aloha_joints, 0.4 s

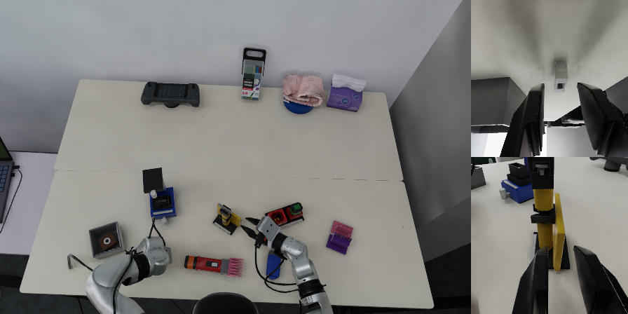R joints -31 -30 19 13 23 9 41, 350 -39 72, 51 82 -26, 85 -52 1, 21. L joints -80 64 -103 -12 -5 73 -62, 221 292 30, -15 49 -86, -97 -26 2, 28. Camera 26 -6 1099, 47 1 -88, 4 -100 1
[-1.402, 1.124, -1.799, -0.208, -0.086, 1.273, -1.086, 0.34, -0.549, -0.525, 0.328, 0.231, 0.406, 0.157, 0.710, 0.25]

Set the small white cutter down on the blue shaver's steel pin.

[-1.347, 1.117, -1.778, -0.163, -0.089, 1.234, -1.041, 0.35, -0.549, -0.525, 0.328, 0.231, 0.406, 0.157, 0.710, 0.26]
